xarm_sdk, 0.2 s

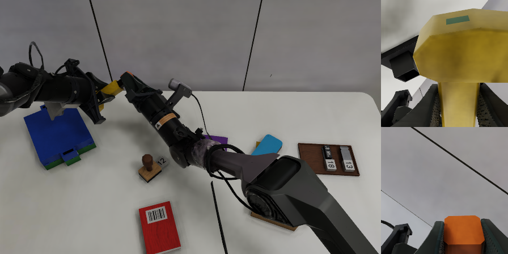R 536 155 158, 75 61 25, 52 -31 -80, 26. L 517 218 131, 56 -44 -70, 81 47 36, 26. Camera -2 20 688, 59 -1 -80, -2 -100 0
right.set_servo_cartesian([535.8, 154.6, 157.8, -72.4, -33.0, -60.9])
right.set_gripper_position(216)
left.set_servo_cartesian([516.9, 217.6, 131.0, 152.9, 38.4, 102.3])
left.set_gripper_position(219)

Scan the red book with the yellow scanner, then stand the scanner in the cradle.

right.set_servo_cartesian([532.5, 162.4, 152.3, -72.9, -32.6, -60.4])
right.set_gripper_position(0)
left.set_servo_cartesian([515.9, 216.0, 130.5, 152.8, 38.1, 102.9])
left.set_gripper_position(0)
